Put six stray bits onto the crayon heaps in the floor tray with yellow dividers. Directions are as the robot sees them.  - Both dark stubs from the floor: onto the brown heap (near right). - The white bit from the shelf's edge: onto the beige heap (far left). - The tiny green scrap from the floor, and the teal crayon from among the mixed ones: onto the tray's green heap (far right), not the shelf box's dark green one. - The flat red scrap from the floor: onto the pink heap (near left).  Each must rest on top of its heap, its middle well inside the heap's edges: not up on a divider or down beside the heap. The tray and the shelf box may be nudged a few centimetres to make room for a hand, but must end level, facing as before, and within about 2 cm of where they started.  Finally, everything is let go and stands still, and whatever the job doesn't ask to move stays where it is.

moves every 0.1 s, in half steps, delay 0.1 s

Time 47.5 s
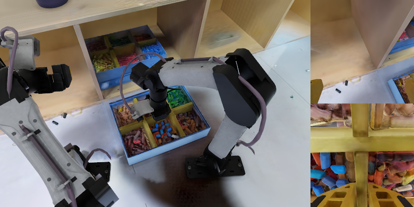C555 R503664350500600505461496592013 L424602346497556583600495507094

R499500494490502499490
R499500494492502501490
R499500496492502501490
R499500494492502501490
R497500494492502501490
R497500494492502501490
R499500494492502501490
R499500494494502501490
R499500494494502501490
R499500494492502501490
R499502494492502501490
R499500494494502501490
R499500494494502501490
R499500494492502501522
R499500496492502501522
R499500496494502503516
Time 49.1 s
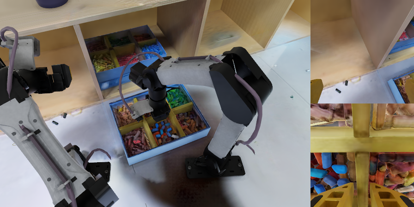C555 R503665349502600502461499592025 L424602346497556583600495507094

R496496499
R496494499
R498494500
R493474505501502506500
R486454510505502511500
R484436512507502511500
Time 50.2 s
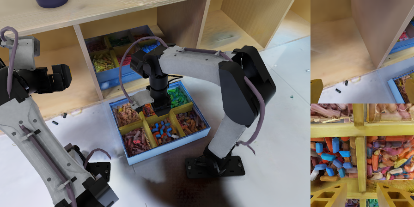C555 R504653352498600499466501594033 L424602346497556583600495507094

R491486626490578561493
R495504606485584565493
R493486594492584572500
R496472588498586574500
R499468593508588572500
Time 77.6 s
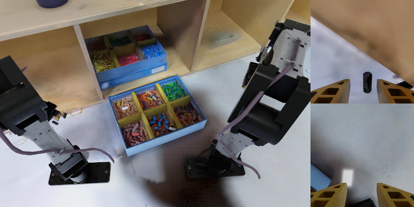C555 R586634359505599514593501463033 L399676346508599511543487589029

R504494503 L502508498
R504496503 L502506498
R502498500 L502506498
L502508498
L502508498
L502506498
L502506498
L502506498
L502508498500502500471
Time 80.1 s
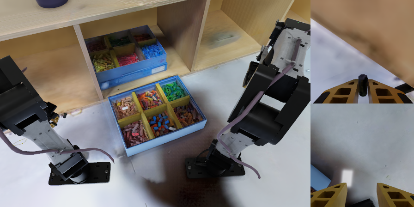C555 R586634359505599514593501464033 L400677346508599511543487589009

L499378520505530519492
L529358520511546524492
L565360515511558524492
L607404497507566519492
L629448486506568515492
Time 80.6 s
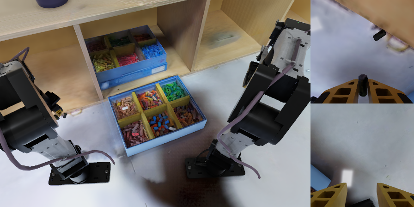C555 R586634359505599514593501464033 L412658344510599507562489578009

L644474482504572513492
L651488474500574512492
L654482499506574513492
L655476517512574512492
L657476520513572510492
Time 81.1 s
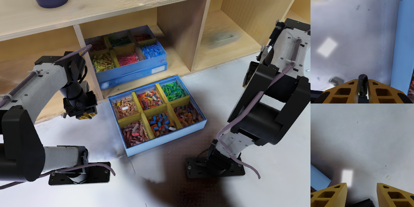C555 R586634359505599514593501464033 L446653342509600503596491528009

L662470528515572508492
L665468531519576507492
L667468531519582507492
L664468529517582506492
L662468526515584506492
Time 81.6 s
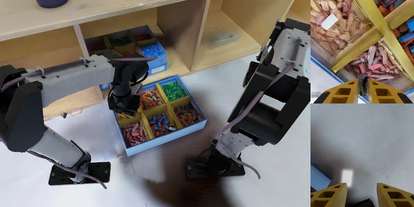C555 R586634359505599514593501464033 L480653343505600500595495470009

L664468529516584502492
L667468531518584500492
L665470535516580500492
L662470539516576500492
L647488534513568496492
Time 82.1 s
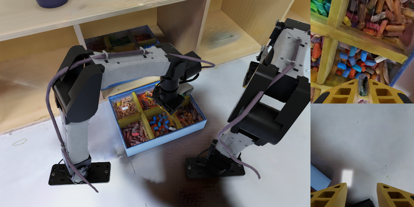C555 R586634359505599514593501464033 L515651348504600500567497426009

L634506525509560491492
L585544512507546495492
L548574503506536497492
L523570497504524499492
L504564488501516504492
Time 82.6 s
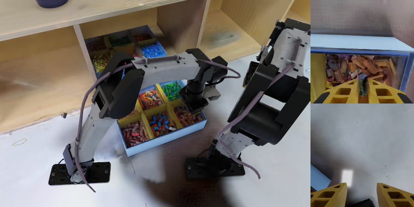C555 R586634359505599514593501464033 L535661353508600502543499410009

L496544497501508504492
L495526505502504502492
L497512506
L499508504
L500506502
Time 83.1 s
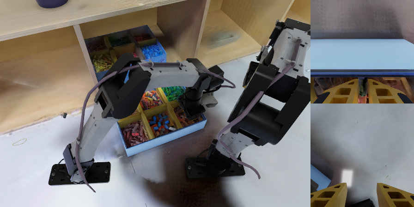C555 R586634359505599514593501464033 L534669353506600501540499408009

L500504502
hold
hold
L500500502502502500514
L500502502502502500510
L500500502502500500507
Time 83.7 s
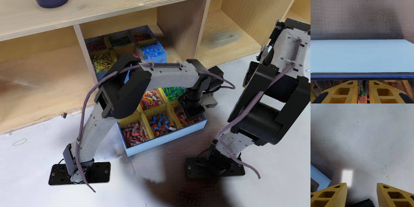C555 R586634359505599514593501464033 L534669353506600501540499408015

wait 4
L505472507505500497500
L511444510507500491500
L511432508507500491500
L515418508508500489500
L515382510508496485500
L513352510508490483500
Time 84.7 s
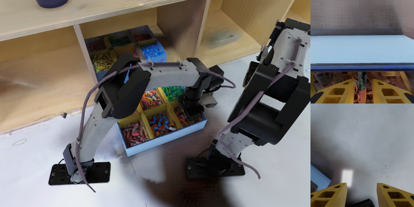C555 R586634359505599514593501464033 L533667352504600500540498408019

L474358515515480480500
L434378521521472477500
L373418515521458479500
L339456512521450481500
L320478505519442480510
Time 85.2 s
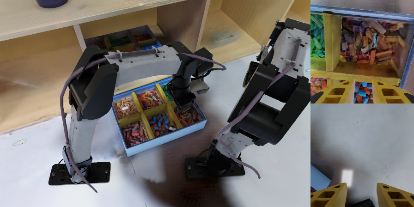C555 R586634359505599514593501464033 L520651353512599508552500415019

L318484503521438481510
L320484501523434479506
L324484502525432479500
L324488502529432482500
L324492504530436486500
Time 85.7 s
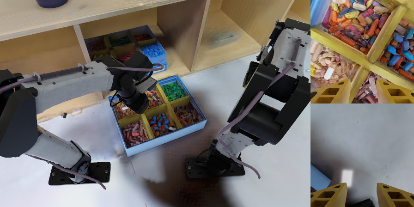C555 R586634359505599514593500464033 L481652353517595527583501444029

L328494500530438488500
L335496499530440488500
L335496497529446492500
L335498497529450496500
L345506495522462499500
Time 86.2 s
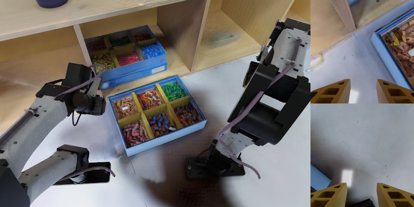C555 R586634359505599514593500464033 L442653353503586551600500493029

L357516494516470498500
L385526496514484500500
L409532500514492500500
L450544499510500499500
L473544502510502499500
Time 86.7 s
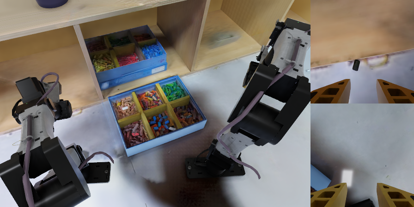C555 R586634359505599514593500464033 L411659352485580558597500524029

L495536503508506499500
L504524503505506497500
L508512503505506497500
L505504505504504499500
L505498505506504499500
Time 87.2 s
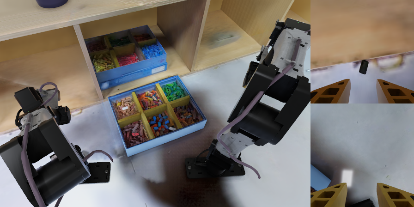C555 R586634359505599514593500464033 L408667352486579559597499524029

L503494505506504501500
L503492505504504501500
L503492505
L503490506
L503490506
L503490506
L503490506
L503490506
L503490506
L503490506
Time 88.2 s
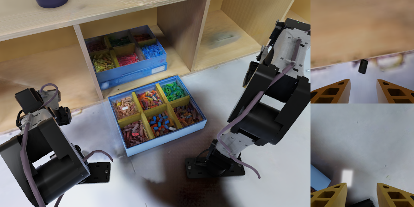C555 R586634359505599515593500464033 L408668352486579560597499523029

L501490504
L499492504
L499492504
L499494504
L499494504
L500494502
L500494502
L499494504
L500494502
L500494502
L500494502
L500494502
L500494502
L500496502
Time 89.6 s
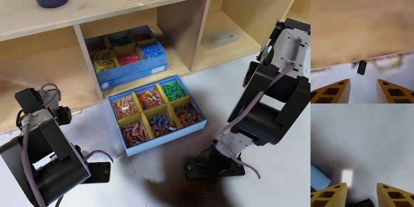C555 R586634359505599515593500464033 L409667352487578561597499523029

L500496502
hold
L497510508
L494522513
L496536514
L503550506495498495500
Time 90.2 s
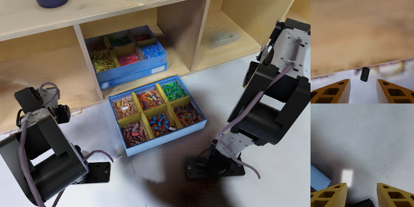C555 R586634359505599515593500464033 L407667354485576563597500522029

L506552503495498493500
L504548501495496495500
L504542499495496495500
L504536499495496495500
L501530494495496495500
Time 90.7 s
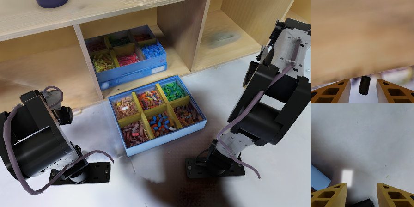C555 R586634359505599515593500464033 L407674357487576563598500521029

L501526492494496497500
L501524492494496497500
L501522494494496497500
L501522494494496497500
L501520494494496497500
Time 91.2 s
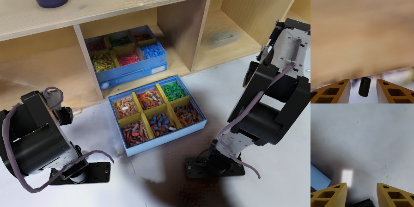C555 R586634359505599515593500464033 L407674357486576564598500521029

L501520494494496497500
L501522494494496497500
L501520494494496497500
L501522494494496497500
L501510496496498497500
L503500496498500500500
L505506493
L506512489496498497500
L503512492
L503514490
L503516492496498497500
L503518494495500495500
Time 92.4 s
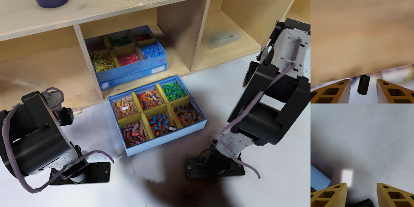C555 R586634359505599515593500464033 L407675357487576563598499521029

L503518494495500495500
L503514496
L500508498
L500506498
L500506498
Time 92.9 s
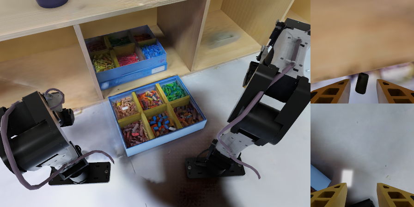C555 R586634359505599515593500464034 L408676356488578562598498521029

L500506498
L500506498
L500506498
L500506498
L501506496
L501506496
L501506496
L501506496
L501506496
L501506496
L501506494498498500471
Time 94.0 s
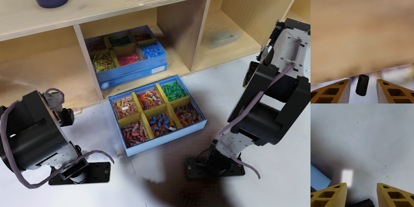C555 R586634359505599515593500464034 L407676356488577562598498521029

L501506494498498500471
L503506494498498500489
L503506494498498500489
L503506494498498500489
L503506494
L503506494
L503506494
L503506494
L501506494
L501506494
L501506494
L503506494
L503506494
L501506494
L501506494
L503506494
L501506494
L501506494
L503506494
L501506494
L501506494
L501506494
L503506494
L501506494
L495474503502498502490
L488444511505500505490
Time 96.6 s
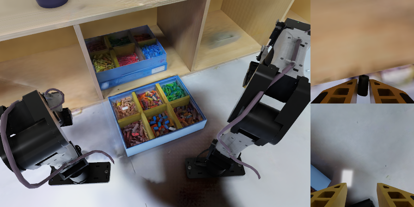C555 R586634359505599515593500464034 L408676356488577563598498521012

L506400515501512506490
L517362525503522508490
L550344531504532515490
L585354526498538514490
L623404517488544512490
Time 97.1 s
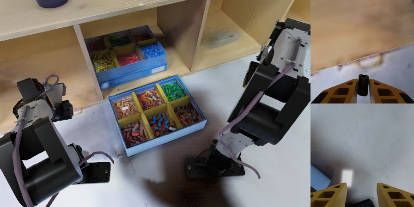C555 R586634359505599515593500464034 L417661354499583555600495508012

L637442515482544512490
L648466508480542513490
L648468510480540513490
L650464513484540516490
L655462517486542516490
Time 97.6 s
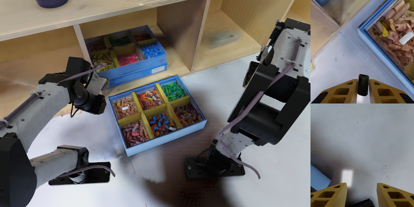C555 R586634359505599515593500464034 L452655353516593534593498464012

L661464516487544518490
L665464517487546518490
L668466515489550519490
L672466514493554519490
L674468512496552518490
